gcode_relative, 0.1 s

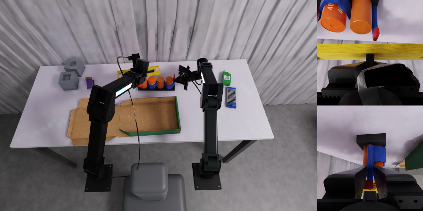R 561 -147 72, 17 83 -53, -98 19 -2, 11. L 572 80 160, 79 13 -60, -16 99 1, 14. Camera -159 -43 1004, 50 1 -87, -1 -100 -2

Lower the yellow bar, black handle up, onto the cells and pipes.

T1 G91 G1 X0.0 Y0.4 Z0.0 A0.0 B0.0 C0.0 S0.0
T2 G91 G1 X-2.4 Y-8.3 Z-1.6 A0.2 B0.0 C-1.7 S0.0
